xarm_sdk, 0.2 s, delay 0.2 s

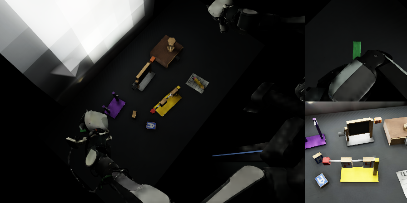R 412 -369 191, 10 19 -98, 88 -47 0, 53, tips -47 -111 68, -47 -33 74, -30 -74 2, -42 -74 -12, -52 -71 -29. L 525 389 132, 20 26 -94, 72 -69 -3, 11, tips 12 -87 75, 12 -49 76, 18 -73 14, 36 -72 6, 55 -70 -2. Camera 239 317 1011, 19 -21 -96, -76 -65 0
right.set_servo_cartesian([412.4, -369.1, 191.3, -180.0, -12.1, 62.0])
right.set_gripper_position(472)
right.move_thumb(-47.1, -111.4, 67.7)
right.move_index(-47.4, -33.0, 73.5)
right.move_middle(-29.9, -74.4, 2.2)
right.move_ring(-41.6, -73.6, -11.5)
right.move_little(-52.2, -71.3, -29.4)
left.set_servo_cartesian([524.8, 388.8, 132.0, -178.0, -19.1, 45.8])
left.set_gripper_position(93)
left.move_thumb(12.2, -87.5, 75.0)
left.move_index(12.0, -49.5, 76.1)
left.move_middle(18.4, -73.0, 14.5)
left.move_ring(36.4, -72.3, 5.6)
left.move_little(55.3, -70.4, -1.8)

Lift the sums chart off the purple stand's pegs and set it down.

right.set_servo_cartesian([412.4, -369.3, 191.4, -180.0, -12.0, 62.0])
right.set_gripper_position(534)
right.move_thumb(-47.1, -111.0, 67.7)
right.move_index(-47.4, -33.8, 73.3)
left.set_servo_cartesian([529.2, 420.5, 107.5, -178.7, -22.3, 29.3])
left.set_gripper_position(0)
